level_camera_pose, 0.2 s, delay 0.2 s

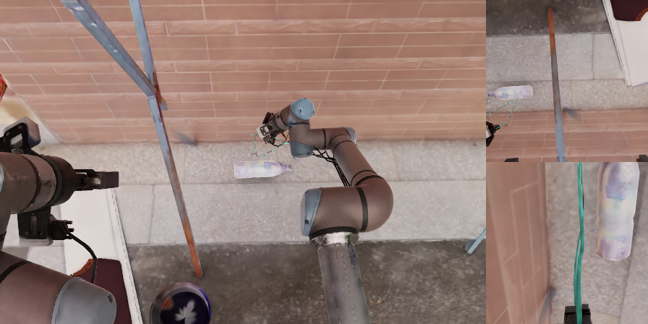R 77 1246 829, -43 87 26, 1 29 -96, 5. L -286 593 296, 2 88 48, -100 1 2, 88. Camera 1631, 0 87 49, 100 0 0
R519811457457587526501529404005 L429648324502588548400501502088

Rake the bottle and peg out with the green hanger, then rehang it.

R520814439458588522502525403000
